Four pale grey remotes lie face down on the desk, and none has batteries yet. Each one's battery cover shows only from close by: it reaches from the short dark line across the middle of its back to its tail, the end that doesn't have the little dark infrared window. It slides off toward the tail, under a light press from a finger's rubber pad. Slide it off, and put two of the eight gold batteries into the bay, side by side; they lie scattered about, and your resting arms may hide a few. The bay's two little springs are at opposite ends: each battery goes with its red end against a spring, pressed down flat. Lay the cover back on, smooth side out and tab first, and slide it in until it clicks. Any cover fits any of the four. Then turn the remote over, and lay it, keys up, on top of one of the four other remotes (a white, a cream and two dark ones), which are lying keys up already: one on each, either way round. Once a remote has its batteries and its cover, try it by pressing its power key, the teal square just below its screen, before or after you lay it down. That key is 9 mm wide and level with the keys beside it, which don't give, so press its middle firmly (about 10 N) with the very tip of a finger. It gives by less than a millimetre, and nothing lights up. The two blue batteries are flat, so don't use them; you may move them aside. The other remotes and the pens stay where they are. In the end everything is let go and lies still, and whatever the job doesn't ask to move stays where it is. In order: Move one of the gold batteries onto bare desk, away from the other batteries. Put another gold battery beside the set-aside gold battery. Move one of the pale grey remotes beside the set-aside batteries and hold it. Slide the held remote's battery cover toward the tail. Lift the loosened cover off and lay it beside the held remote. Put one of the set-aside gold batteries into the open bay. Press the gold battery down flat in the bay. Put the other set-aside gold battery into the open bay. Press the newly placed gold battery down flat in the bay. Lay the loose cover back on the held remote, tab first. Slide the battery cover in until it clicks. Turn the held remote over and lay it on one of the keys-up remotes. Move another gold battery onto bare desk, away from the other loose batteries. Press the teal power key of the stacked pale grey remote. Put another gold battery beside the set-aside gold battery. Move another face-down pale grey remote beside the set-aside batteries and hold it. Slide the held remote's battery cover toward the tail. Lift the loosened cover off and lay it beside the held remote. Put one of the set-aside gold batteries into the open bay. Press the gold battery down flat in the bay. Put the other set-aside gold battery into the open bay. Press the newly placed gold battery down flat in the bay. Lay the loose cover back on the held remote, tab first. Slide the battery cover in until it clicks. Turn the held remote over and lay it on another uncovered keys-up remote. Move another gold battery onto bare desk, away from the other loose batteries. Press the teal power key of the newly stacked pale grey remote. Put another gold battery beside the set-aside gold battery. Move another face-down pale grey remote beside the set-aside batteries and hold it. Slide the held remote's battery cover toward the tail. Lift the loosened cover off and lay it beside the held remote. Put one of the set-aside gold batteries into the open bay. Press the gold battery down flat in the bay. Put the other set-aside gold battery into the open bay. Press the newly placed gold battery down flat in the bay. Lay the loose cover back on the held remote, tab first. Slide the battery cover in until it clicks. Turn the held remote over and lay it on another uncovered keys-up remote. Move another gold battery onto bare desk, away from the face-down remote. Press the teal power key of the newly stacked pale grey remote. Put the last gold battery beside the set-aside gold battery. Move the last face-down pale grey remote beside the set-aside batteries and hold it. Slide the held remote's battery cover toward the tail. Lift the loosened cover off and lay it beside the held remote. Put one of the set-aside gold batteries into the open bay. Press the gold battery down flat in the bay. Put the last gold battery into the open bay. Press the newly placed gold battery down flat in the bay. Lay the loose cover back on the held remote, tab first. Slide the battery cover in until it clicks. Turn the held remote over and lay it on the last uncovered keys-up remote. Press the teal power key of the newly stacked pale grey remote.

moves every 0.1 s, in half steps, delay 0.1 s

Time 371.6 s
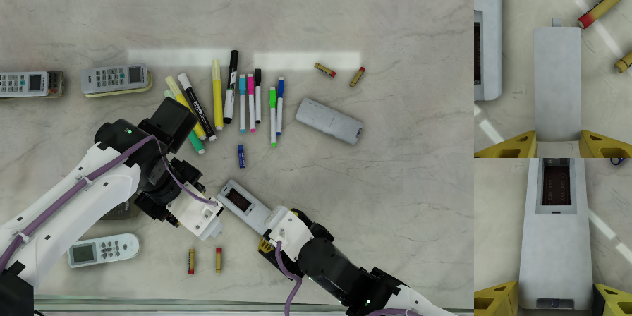C579 R514710262442566548563499577044 L478701268528593475439496420025

L501538504507506496500
L503540505507506496500
L504534507505506497500
L501528504503506497500
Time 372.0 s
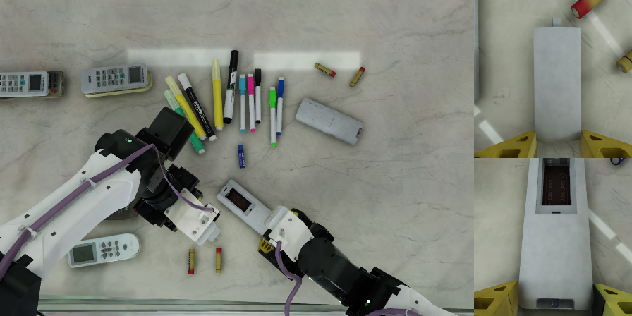C579 R514710262442566548563499577044 L477708267528593475439496421025

L503516505505506497500
L503508505505506497500
L503502503505506497500
L501500504503506497500
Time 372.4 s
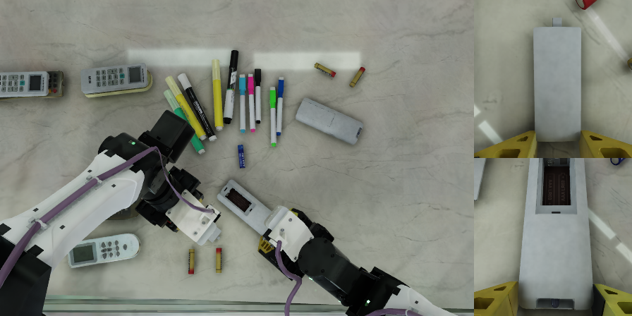C579 R514710262442566548563499577044 L477711267528593475439497421025

L501500502504506499500
L501500502504506499500
L501500502504504499514
L500500500502504499510
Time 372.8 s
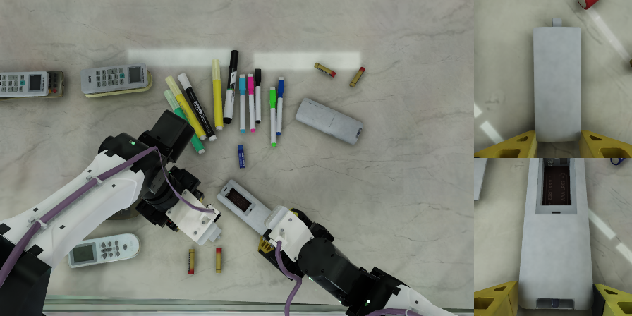C579 R514710262442566548563499577044 L477711267529593475439498421027

L500500500502504499505
hold
hold
hold
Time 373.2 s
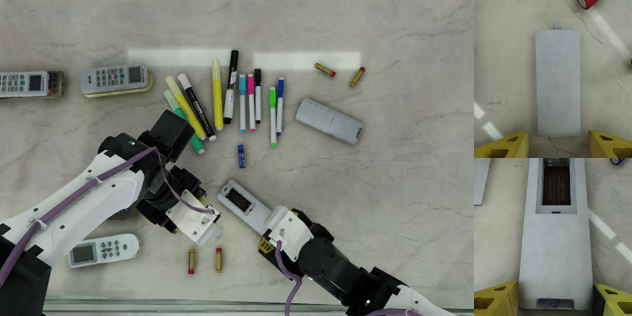C579 R514710262442566548563499577044 L477711267529592475438499422035

hold
L502470506504500499500
L505442513508500498500
L495438497505488505500
L485436481503476510500
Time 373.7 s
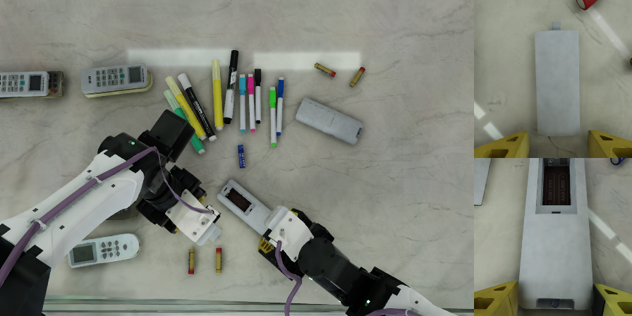C579 R514710262442566548563499577044 L477710267529593476437500422035

L486444487510448516500
L490456492516422521500
L493470487515398525500
L497472497517382527500
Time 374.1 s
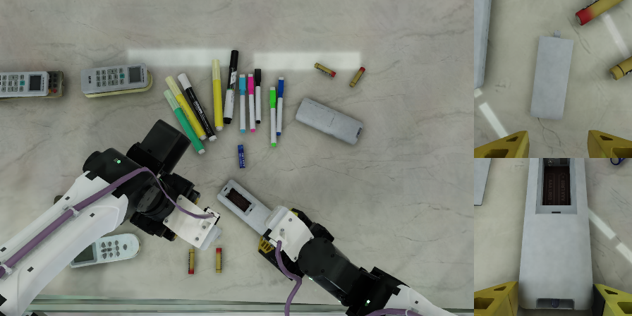C579 R514710262442566548563499577044 L476703264527595486455500411035

L498464494511370528500
L497456490505362528500
L492468477494356533500
L485478467485352539500
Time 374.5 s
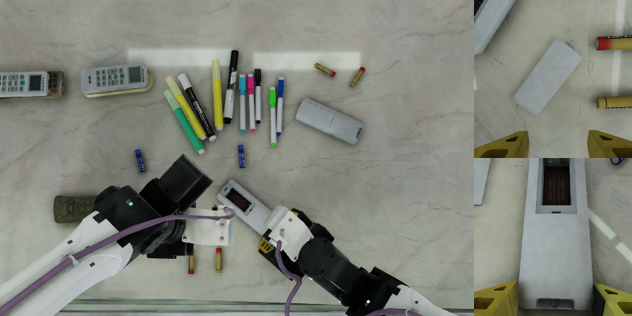C579 R514710262442566548563499577044 L477701259515599499506498400035

L488478468483348538500
L488480468483346538500
L494478470479346532500
L505476472477346524500
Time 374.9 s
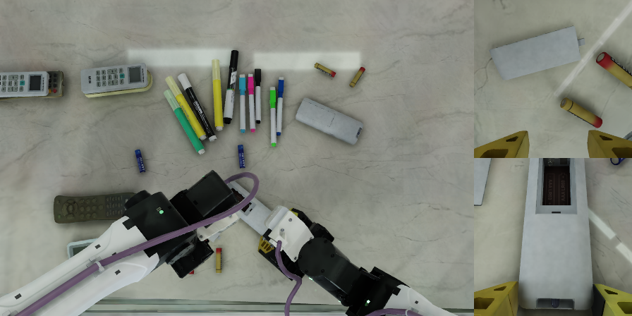C579 R514710262442566548563499577044 L478700254501600493568494427035

L493490467479362524500
L478506456475378525500
L487512472484412517500
L498520486490438509500
